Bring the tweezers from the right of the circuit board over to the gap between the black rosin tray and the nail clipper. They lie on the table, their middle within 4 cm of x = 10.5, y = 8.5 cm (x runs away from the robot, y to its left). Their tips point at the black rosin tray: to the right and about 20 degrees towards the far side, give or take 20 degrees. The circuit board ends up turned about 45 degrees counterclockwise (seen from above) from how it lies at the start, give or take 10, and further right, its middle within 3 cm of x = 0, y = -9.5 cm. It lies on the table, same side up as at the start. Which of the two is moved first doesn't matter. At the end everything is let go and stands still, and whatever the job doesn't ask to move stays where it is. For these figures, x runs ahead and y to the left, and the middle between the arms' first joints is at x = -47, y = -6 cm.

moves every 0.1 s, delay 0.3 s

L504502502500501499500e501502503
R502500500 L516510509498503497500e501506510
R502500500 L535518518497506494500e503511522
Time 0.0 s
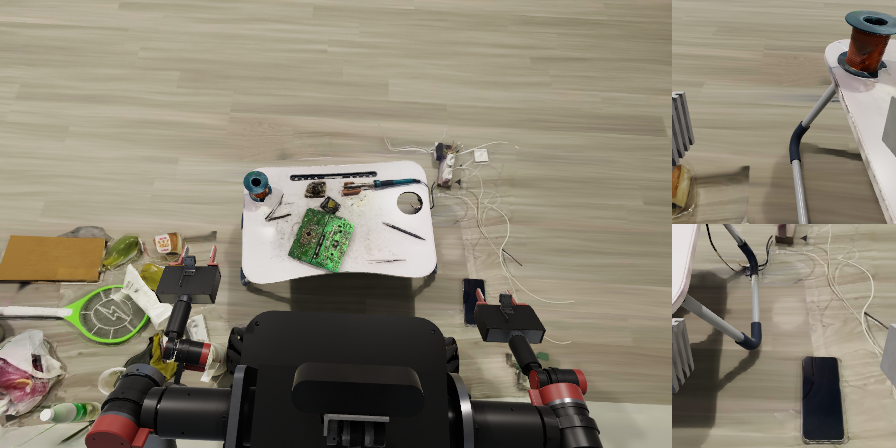C568 R610784319500564577600502499071e622761197 L411781346501538592600498500070e408768207

L554523525496510492500e506515532
L572524530495514490500e508517542
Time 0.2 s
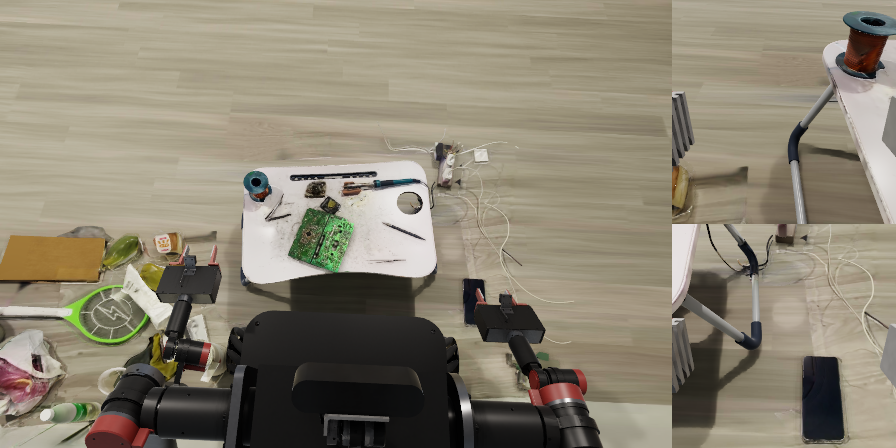C568 R610784319500564577600502499071e622761197 L412781347502539592600497499070e409768208

L590520533495518490500e510517552
L606515531494522491500e512515561
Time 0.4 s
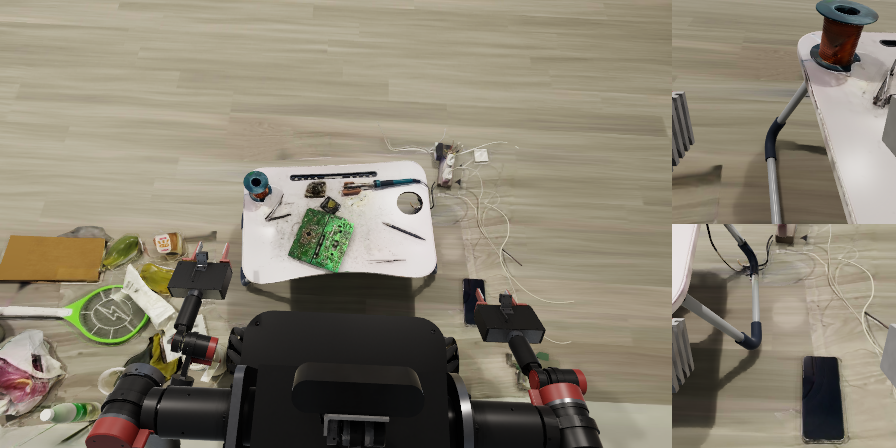C568 R610784319500564577600502499071e622761197 L422786351510541591599492493070e410771214

L618508525494526493500e513510569
L624499517496530496500e514504575
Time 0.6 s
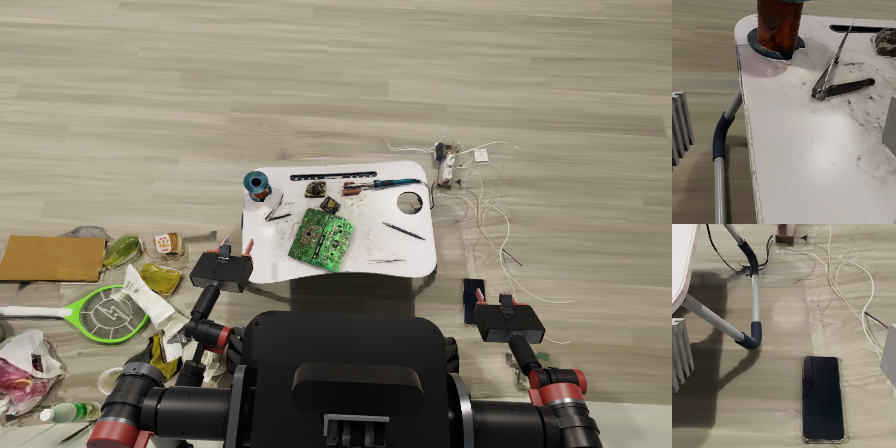C568 R610784319500564577600502499071e622761197 L440791357524544587597484481070e413775223

L623493506496532500500e516496579
L615491495497533504500e516487581
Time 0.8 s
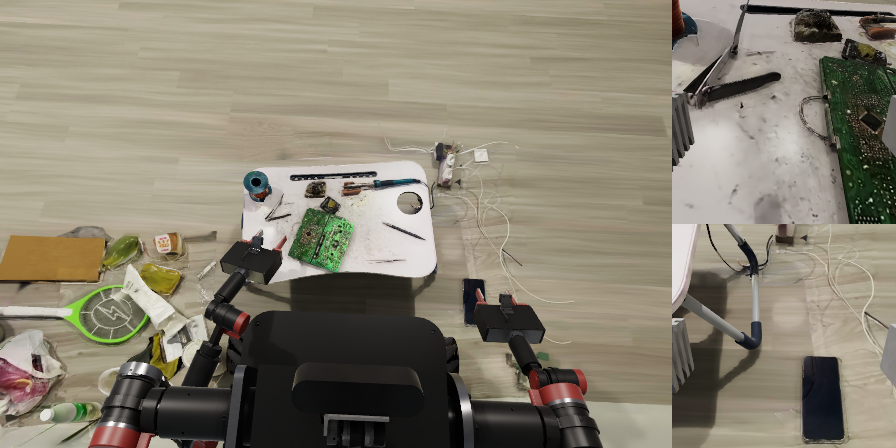C568 R610784319500564577600502499071e622761197 L465794362542546579591477465070e416777237

L602491484499534508500e516478579
L582496478499533512500e516470574
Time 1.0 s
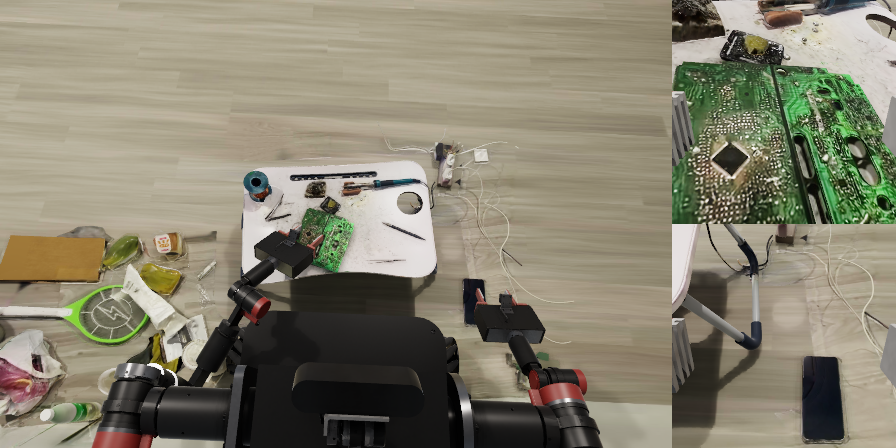C568 R610784319500564577600502499071e622761197 L493794363560547565580474445070e420778253

L560500476501530515500e516464568
L541502479502527517500e515458562
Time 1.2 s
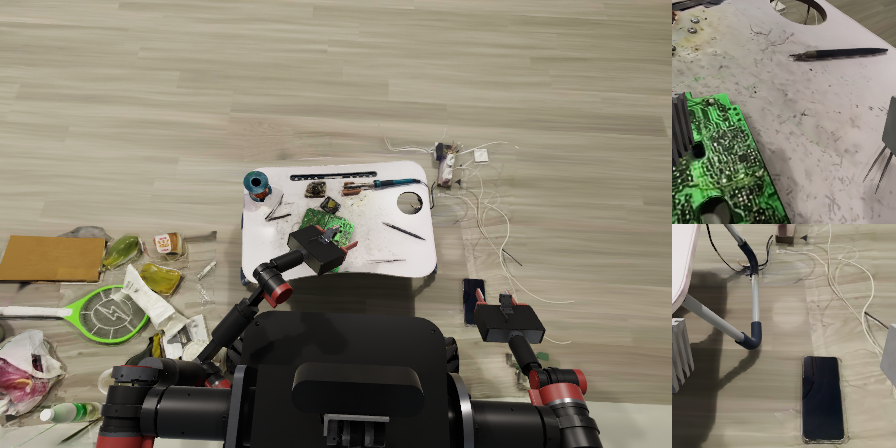C568 R610784319500564577600502499071e622761197 L518792359572551546564476427070e424774269

L522508485502523519500e515455554
L505508494503519519500e513454546
